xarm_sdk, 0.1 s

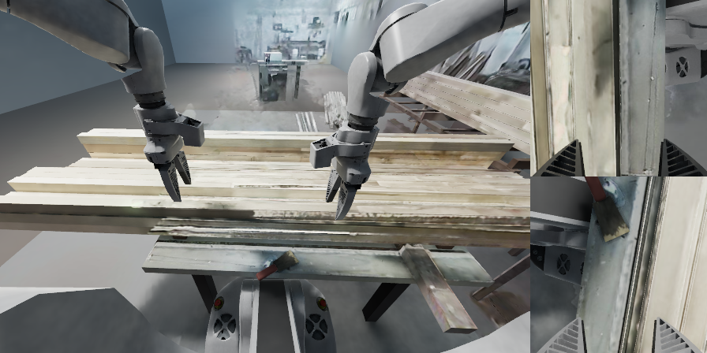R 163 -171 983, 0 1 -100, 99 12 0, 60. L 200 265 1016, 1 0 -100, -100 5 -1, 66. Base. Camera -229 25 1377, 81 0 -59, 0 -100 0
right.set_servo_cartesian([163.0, -170.9, 982.8, -180.0, -0.5, 97.0])
right.set_gripper_position(424)
left.set_servo_cartesian([200.4, 264.5, 1016.0, -179.4, -0.1, -92.9])
left.set_gripper_position(469)
base.move(0.0, 0.0, 0.0)

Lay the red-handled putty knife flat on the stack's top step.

right.set_servo_cartesian([157.8, -159.7, 983.4, -180.4, -0.3, 97.8])
right.set_gripper_position(395)
left.set_servo_cartesian([199.3, 264.7, 1015.7, -179.4, -0.1, -92.8])
left.set_gripper_position(485)
base.move(-0.2, -0.1, 0.0)
